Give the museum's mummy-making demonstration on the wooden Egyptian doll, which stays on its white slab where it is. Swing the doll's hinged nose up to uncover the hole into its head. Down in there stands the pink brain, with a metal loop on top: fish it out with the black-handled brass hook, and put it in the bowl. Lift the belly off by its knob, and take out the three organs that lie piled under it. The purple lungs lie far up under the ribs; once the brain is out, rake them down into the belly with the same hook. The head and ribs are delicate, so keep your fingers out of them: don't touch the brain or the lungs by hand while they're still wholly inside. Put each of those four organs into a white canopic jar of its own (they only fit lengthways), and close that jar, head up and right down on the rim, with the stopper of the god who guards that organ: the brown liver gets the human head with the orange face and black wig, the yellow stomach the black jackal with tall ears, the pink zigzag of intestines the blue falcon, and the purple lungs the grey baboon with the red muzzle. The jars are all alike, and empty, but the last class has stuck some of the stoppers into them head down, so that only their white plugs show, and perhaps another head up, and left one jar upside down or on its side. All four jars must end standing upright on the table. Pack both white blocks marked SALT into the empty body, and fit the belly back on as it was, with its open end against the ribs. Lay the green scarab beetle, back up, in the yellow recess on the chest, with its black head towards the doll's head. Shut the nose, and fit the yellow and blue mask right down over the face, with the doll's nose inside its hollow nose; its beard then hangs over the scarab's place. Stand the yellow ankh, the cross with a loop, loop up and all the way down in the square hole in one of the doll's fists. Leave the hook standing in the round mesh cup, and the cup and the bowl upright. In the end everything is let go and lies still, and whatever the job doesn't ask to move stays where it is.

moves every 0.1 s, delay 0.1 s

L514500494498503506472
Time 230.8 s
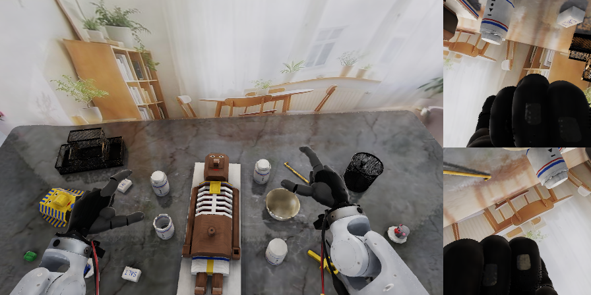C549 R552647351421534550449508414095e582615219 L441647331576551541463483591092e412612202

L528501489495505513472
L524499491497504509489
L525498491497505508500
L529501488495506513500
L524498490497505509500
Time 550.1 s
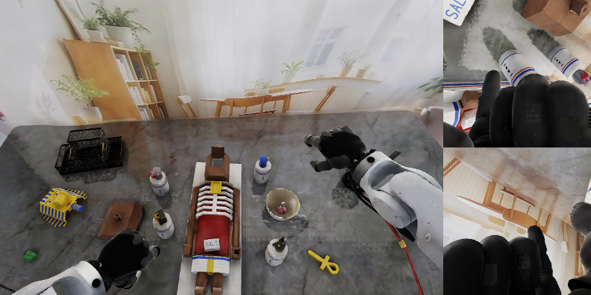C549 R564636362459586532506537407040e609592239 L449660298500600501538500593047e374571231

L493509496500493500500
L494508497500494500500
L495506498500495500500
L494507498500495500500
L494507498500495500500
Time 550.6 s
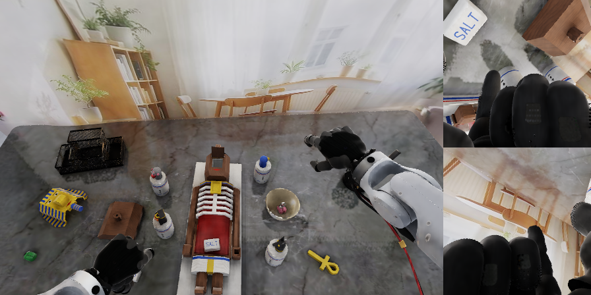C549 R564636362459586532506537407040e609592239 L446663297500600501527499596047e374573231

L494507498500495500500
L497504499500497500500
L498502499
hold
hold
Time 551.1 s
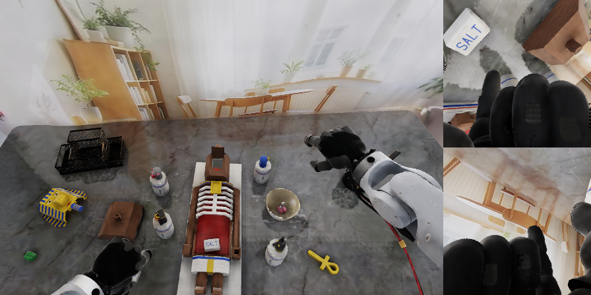C549 R564636362459586532506537407040e609592239 L445665296500600501522499597047e375574231

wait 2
L499508501
L499513501
L500514499
L500511499500500500487
L500509500500500500487
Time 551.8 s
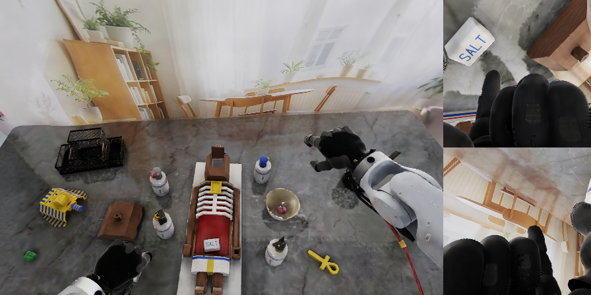C549 R564636362459586532506537407040e609592239 L444670296500600501522499598043e376577231

L500508501
L500507500
L500507500
L501507500
L501505500
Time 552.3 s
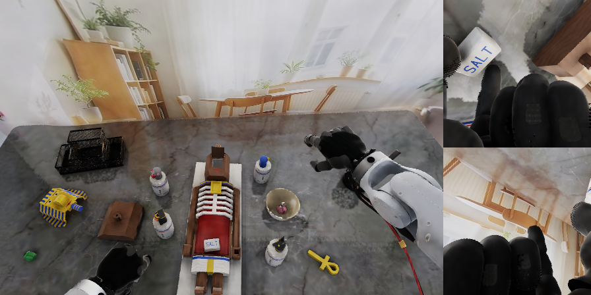C549 R564636362459586532506537407040e609592239 L444673296500600501522499598033e376579231

L501502500
hold
hold
hold
L501500500500500500467
L500500500500500500467
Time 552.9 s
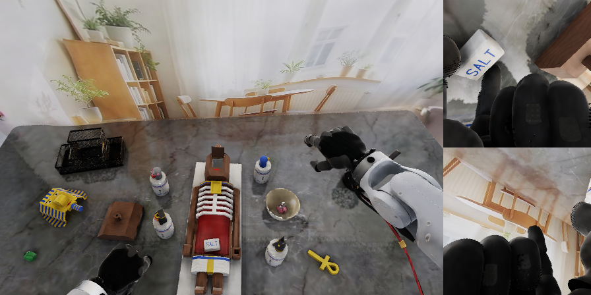C549 R564636362459586532506537407040e609592239 L444674296500600501522499598028e377580231

L500500500500500500482
L500500500500500500482
L500500500500500500482
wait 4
L500495500
L500489500
L502484501
L503481504500501500490
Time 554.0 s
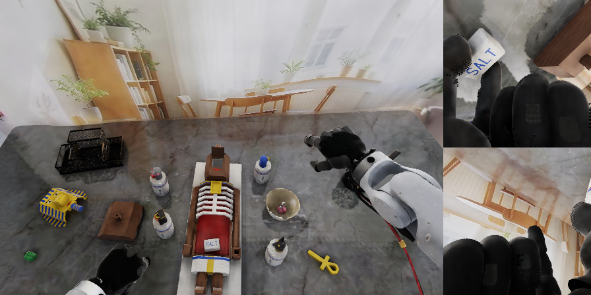C549 R564636362459586532506537407040e609592239 L444672295500600500522500598022e376578231

L512474509501507500490
L520467514501511500490
L526468518501512499490
L528473520502512499490
L528478519502512500490
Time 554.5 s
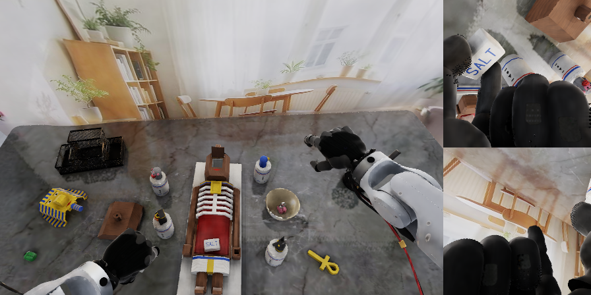C549 R564636362459586532506537407040e609592239 L452661300500600499536501593022e375575233

L530485520501512500490
L532491521501511499490
L532494523501511499490
L519496515501507500490
L519496516502507500490
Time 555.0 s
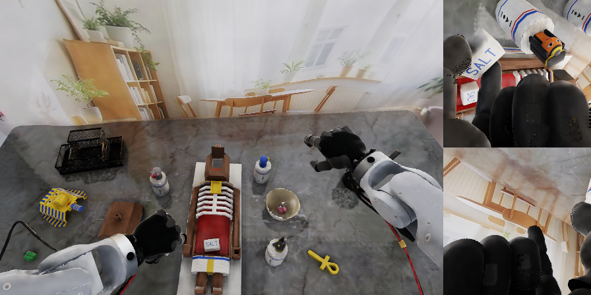C549 R564636362459586532506537407040e609592239 L466656307500600499554501584022e379580240

L526499517501510500490
L533497521501511500490
L520497516501506500490
L520499516501507500490
L526503518500510500490
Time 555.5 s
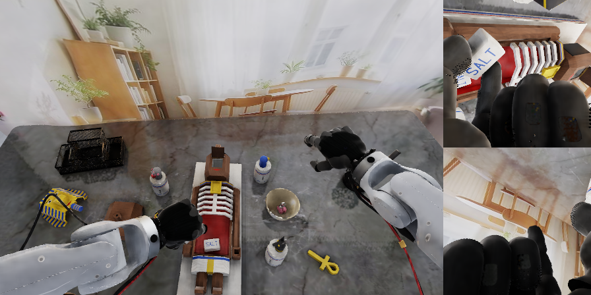C549 R564636362459586532506537407040e609592239 L479656315500600500566500575022e385587249

L530502520501511500490
L518502514501507500490
L512507510501505500490
L511512508500505500490
L511512507500505500490
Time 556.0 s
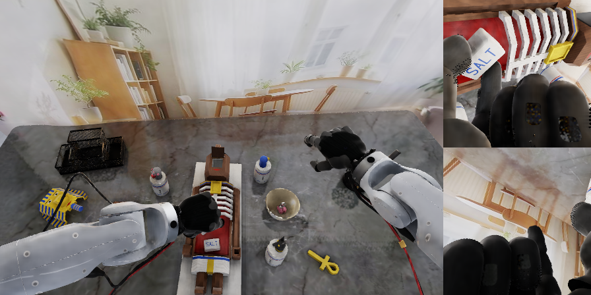C549 R564636362459586532506537407040e609592239 L488658321500600501575499566022e392590256

L509509507500504501490
L505505505
L503505503
L501507502
L501507501
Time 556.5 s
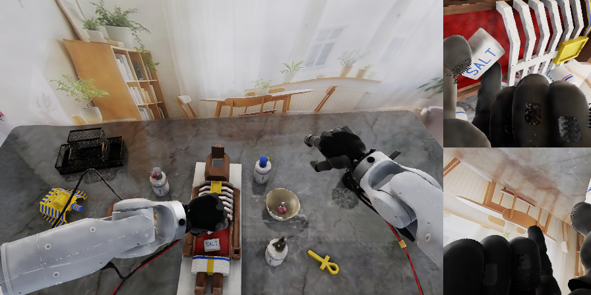C549 R564636362459586532506537407040e609592239 L492663323500600500579500561022e397593260

L500507500500501500490
L500508500
L500508500
L500505500
hold
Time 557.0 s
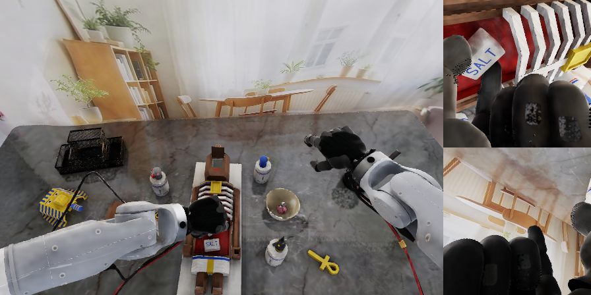C549 R564636362459586532506537407040e609592239 L492667323500600500580500561022e398594260

hold
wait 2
L501500500501500500519
L501500500501500500519
L501500499500500500514
hold
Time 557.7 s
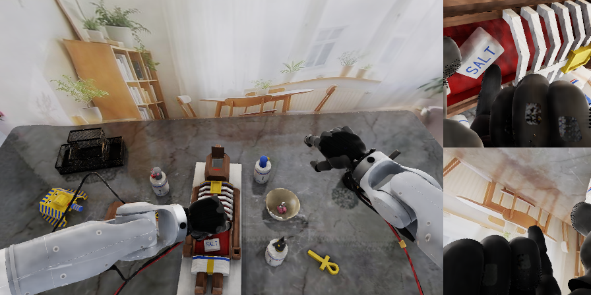C549 R564636362459586532506537407040e609592239 L492667323500600501579500561033e398594260

hold
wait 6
L502490497
L505480494
L508469496500498499528
L511464499500495498528
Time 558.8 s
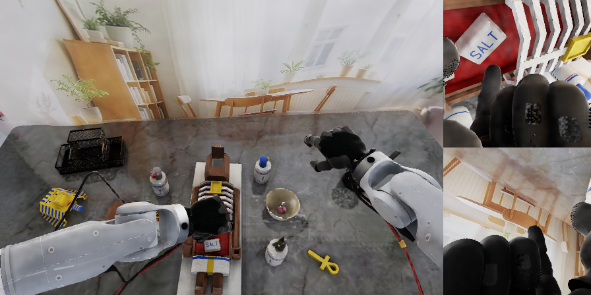C549 R564636362459586532506537407040e609592239 L494662321499600500579501561042e397593259

L502463503501490497513
L491466505500486497500
L476480505499486498500
L468490503500488498500
L462497503499489498500
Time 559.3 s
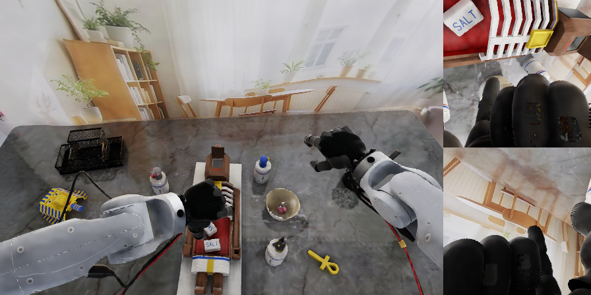C549 R564636362459586532506537407040e609592239 L490648322504600499565498576062e392590256

L462498502499489498500
L462497504500489498500
L463498503499490498500
L475498502499493499500
L475498503500493499500
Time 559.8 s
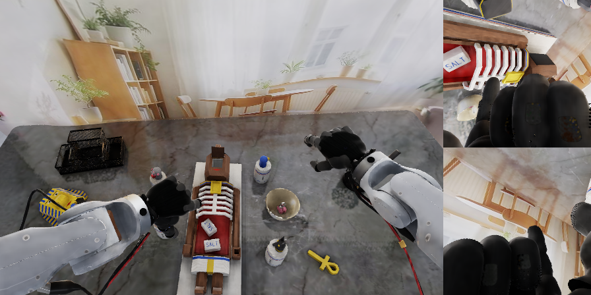C549 R564636362459586532506537407040e609592239 L472648323508600498550498586062e383584247

L469497503500491498500
L461498504499489499500
L475499502500493499500
L476501502500493499500
L469504501499491498500
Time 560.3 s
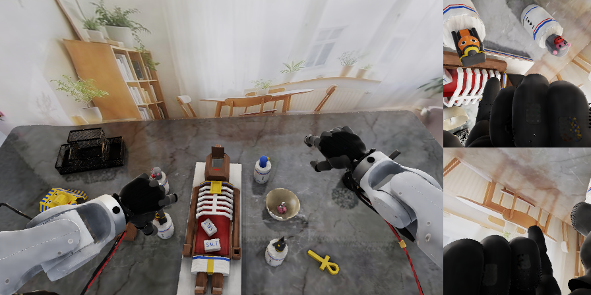C549 R564636362459586532506537407040e609592239 L458647324511599498537498593062e378578241

L461505503499489499500
L474504502500493500500
L476506502500493500500
L470510502500491498500
L464513502499490499500
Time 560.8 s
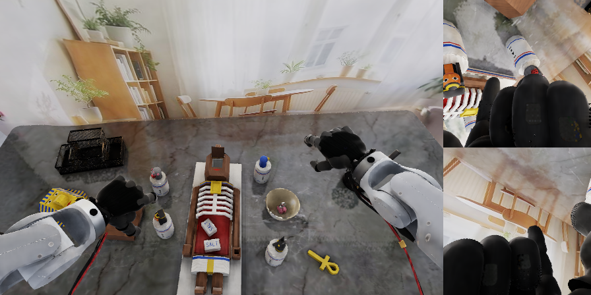C549 R564636362459586532506537407040e609592239 L447649324514599498525498597062e375574237

L474510501499493500500
L479507502500494500500
L480507502500494499500
L480507501500495500500
L483505501500496500500
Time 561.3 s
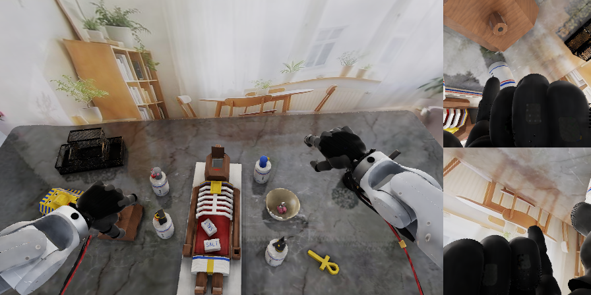C549 R564636362459586532506537407040e609592239 L434654325516599499512499599062e374571234

L486504502500496500500
L488503502500497500500
L490502502500497500500
L490502502
L491503501500498500500
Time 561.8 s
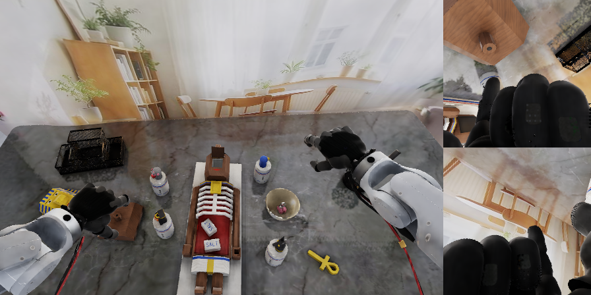C549 R564636362459586532506537407040e609592239 L429656325517599499506500600062e374571233

L490503501500497500500
L493501501
L496500502
L497499502
L497499502
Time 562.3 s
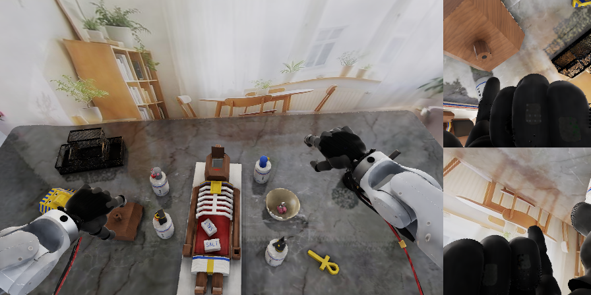C549 R564636362459586532506537407041e609592239 L426657325517598499504500600062e374571233

L498499502
L498499502
L498499502
L498499501
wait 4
L505503507500501500471
L510506513500502500471
L511506515501502499488
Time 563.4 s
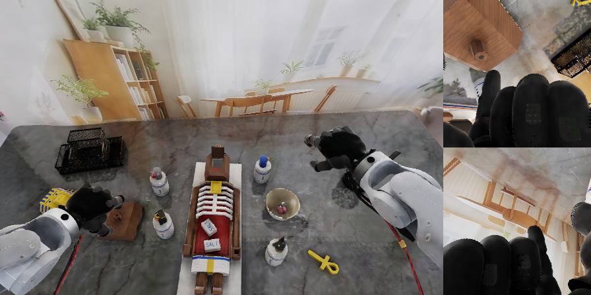C549 R564636362459586532506537407041e609592239 L426658325517599499504500600047e374571233

L508507510501501499491
L505509506500501500489
L504509504
L503508503
L502505501
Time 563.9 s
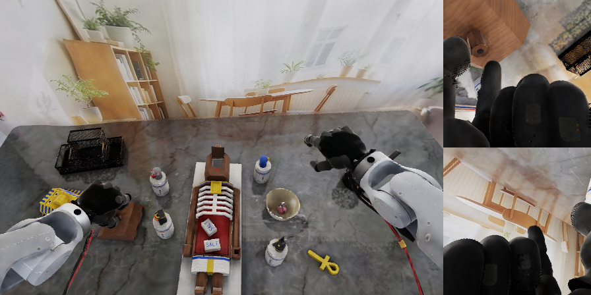C549 R564636362459586532506537407041e609592239 L430662330518598499506500600023e377577237

L501505500
L501507499
L502509499
L502507498
L501504498
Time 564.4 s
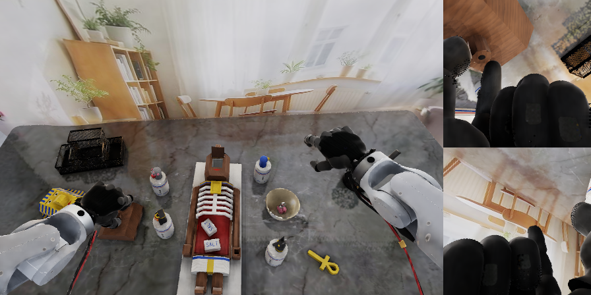C549 R564636362459586532506537407041e609592239 L430664331518598499506499600023e377579238

L500502499
L500502499
hold
L501501499
L501501499
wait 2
L501501499500500500478
L500500499500500500478
L500500500500500500491
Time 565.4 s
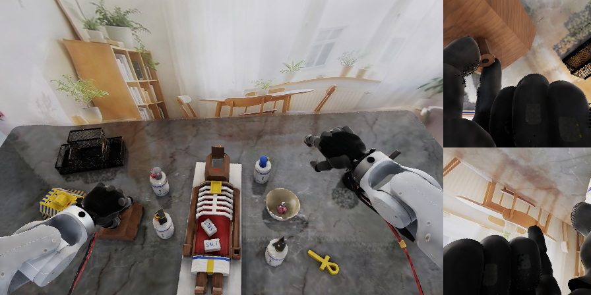C549 R564636362459586532506537407041e609592238 L431665331518598499506500600013e378579238

L500500500500500500491
L500500500500500500491
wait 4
R501497496501501508518 L500494500
R502495492502501516518 L500487500
R505496489501502518510 L500482501
R506497489501503518500 L501479503
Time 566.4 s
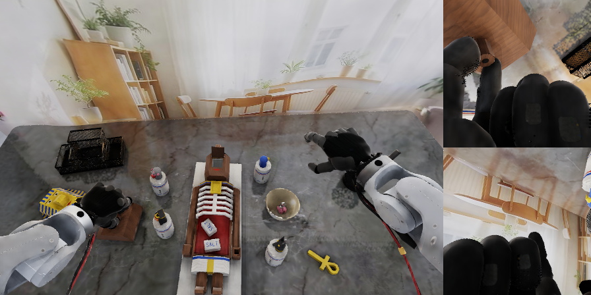C549 R564634360447578534499539408057e609593236 L430663330517598499506500600013e377577237

R505496489501503518500 L501471502
R504498488500503518500 L501462502
R502499492500501510500 L501472503
R502500494500501508500 L501472503
R502496494500502511500 L501467501
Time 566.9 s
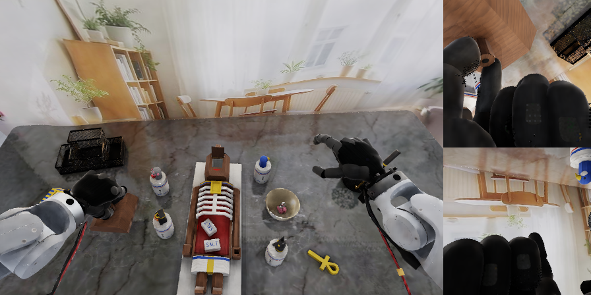C549 R565631355430561537485538409058e609594230 L430651330518598499506500600013e374571235

R502497493499503512500 L501460503
R502497491499503514500 L511464500
R501495490499503516500 L520466498
R501498492499503511500 L518476499
R501497493499502510500 L523486498
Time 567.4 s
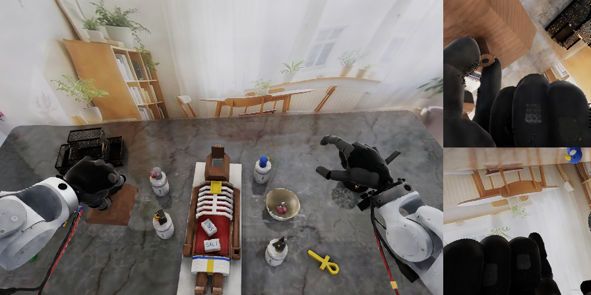C549 R566629352419544540473532409058e608596226 L435636329517598498506501600013e373566234

R501495493499503512500 L530494494
R501495492498503512500 L537495492
R500496492498503512500 L536496492
R500496492498503512500 L537497492
R499497492497503512500 L538497492
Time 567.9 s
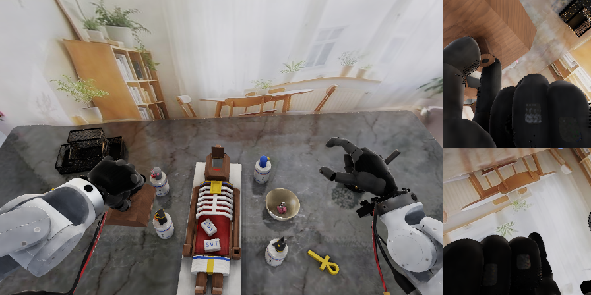C549 R567627348414528543462522410058e607597222 L449633326517599499505500600013e375572239

R497497492497503512500 L538498491
R496498492497503511500 L539498491
R495499493496503511500 L538498491
R494499493496504512500 L538498492
R492499493496504512500 L538498492
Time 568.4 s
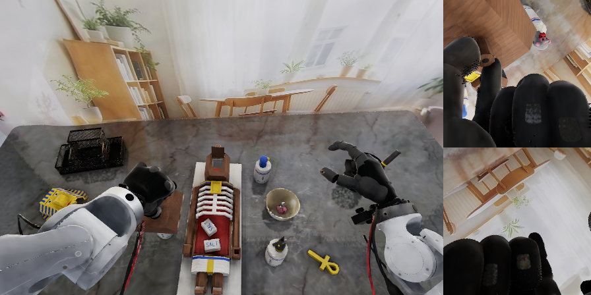C549 R566626345413514546455510411058e605599217 L465633322517599499506500600013e382582246

R491500493496503511500 L538498491
R491500494495503511500 L537498491
R491500493494504511500 L537499492500500500491
R491499493495503511500 L535499493
R489499492493503512500 L534506493
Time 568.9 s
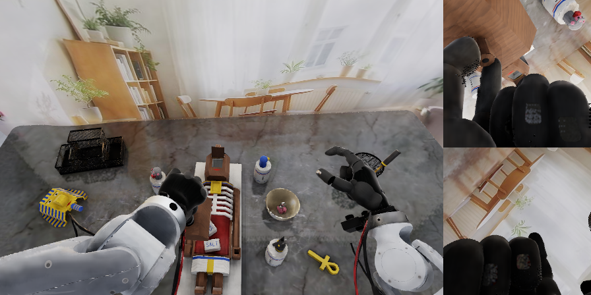C549 R562625342415499552448491415058e601601212 L485633318517599499506500600013e394592257

R489499492491504514500 L533513493
R491498494495503510500 L521513494
R492499494495503508500 L510521496
R492499493492503510500 L503531500e508516486
R491498493493502510500 L502531498e507517484
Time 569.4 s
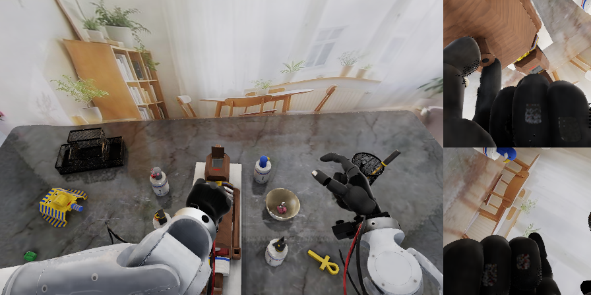C549 R558626339419490558447470421058e598603208 L496640316517598500506499600013e404599260

R490498493492503510500 L500530498
R489499491489504512500 L500531501
R486497490488503514500 L499522500
R487497490488502514500 L499509499
R487496490487502512500 Le503505493
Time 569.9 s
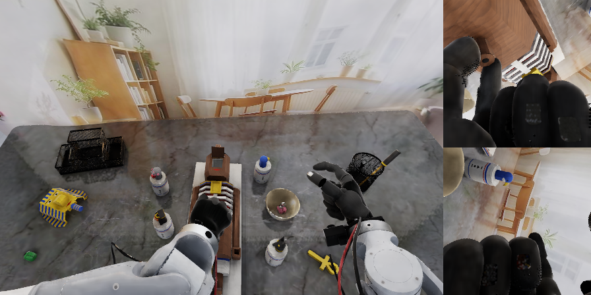C549 R553626335425486564450448431058e595604204 L496653315517599499506500600013e406604255

R487496490486502511500 Le503506492
R487495491486501512500
R488496492486500511500
R488495492486499510500
R488494492486499510500
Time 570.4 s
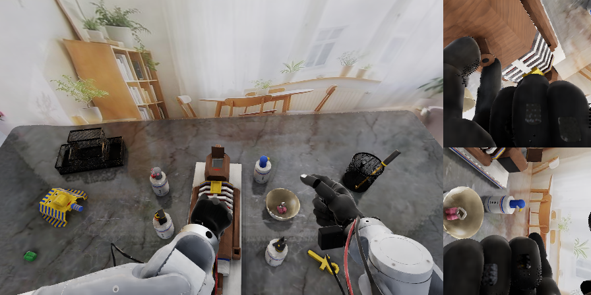C549 R546626329429490570464420452058e590607202 L496653315517599499506500600013e407606253

R488494493485499510500
R489494493485498509500
R488493494486497508500e499506516 Le502504494
R488494493486497508500e524492522 Le502505494
R481495490490497504500
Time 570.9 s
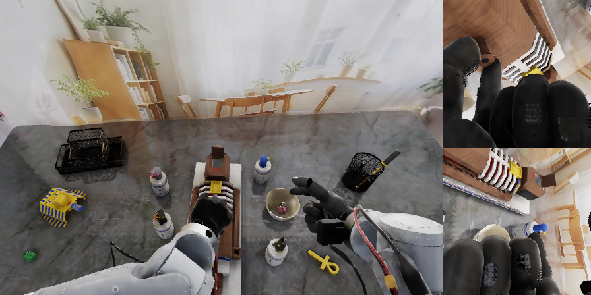C549 R540625324428497569480405475058e586610206 L496653316517599500506499600013e407606252

R477498487494497500500
R477498488497497502500e507497506
R481500493e507497506
R482502496
R481501496
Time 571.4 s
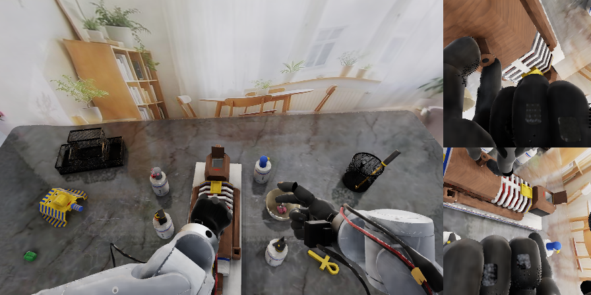C549 R530624319425501567485402485058e593608212 L496653316517599499506500600013e407607251

R484500497e508496510
R488499498e515492512
R491501498
R492500498
R492500498e511493510
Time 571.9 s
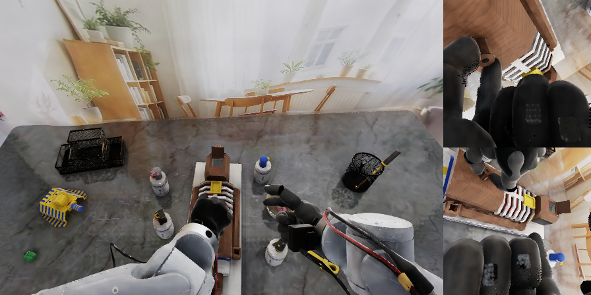C549 R524625318425501566486402485058e595607215 L496653316517599499506500600013e407607251

R491499499e515491513 Le502503496
R493501498 Le502503495
R495500499
Re504497504
Re504497504
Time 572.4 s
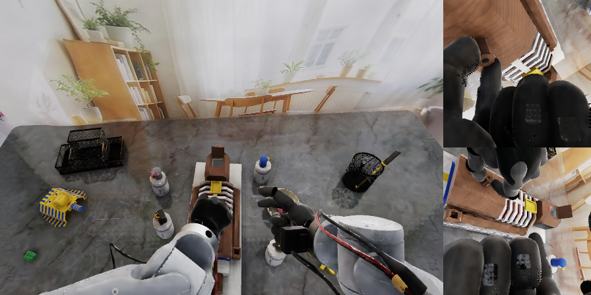C549 R521625318425501566486402485058e598605218 L496653316517599499506500600013e408608250

hold
hold
hold
L500500502500499500491
L500501504
L500503503
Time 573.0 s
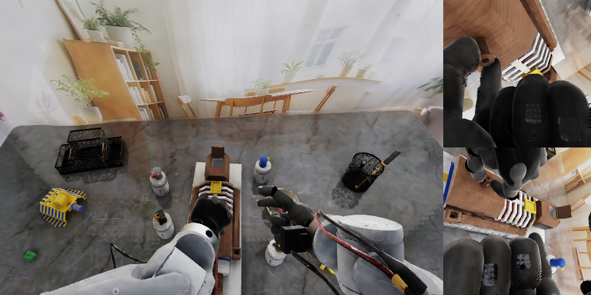C549 R521625318425501566486402485058e599604219 L496653316517599499505500600012e408608250

L500505502
L500504501
L500502500
hold
hold
